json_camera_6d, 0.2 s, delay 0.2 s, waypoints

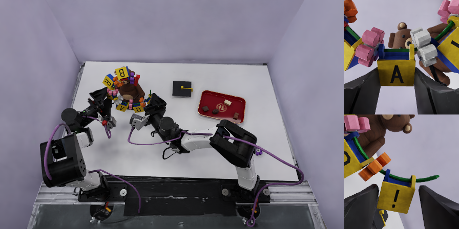R -92 -60 913, -56 -73 38, 34 -63 -70, 55. L -272 -89 900, 74 -61 29, 19 60 78, 43. Camera 949, 0 -52 -86
{"right": {"position": [-0.092, -0.060, 0.913], "rotation": [-0.753, 0.266, -0.602, 0.340, -0.627, -0.701], "gripper": 0.055}, "left": {"position": [-0.272, -0.089, 0.900], "rotation": [0.648, 0.517, -0.559, 0.193, 0.598, 0.778], "gripper": 0.043}}

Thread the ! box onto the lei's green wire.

{"right": {"position": [-0.081, -0.065, 0.917], "rotation": [-0.775, 0.204, -0.598, 0.387, -0.594, -0.705], "gripper": 0.056}, "left": {"position": [-0.272, -0.089, 0.900], "rotation": [0.650, 0.512, -0.562, 0.195, 0.602, 0.774], "gripper": 0.000}}
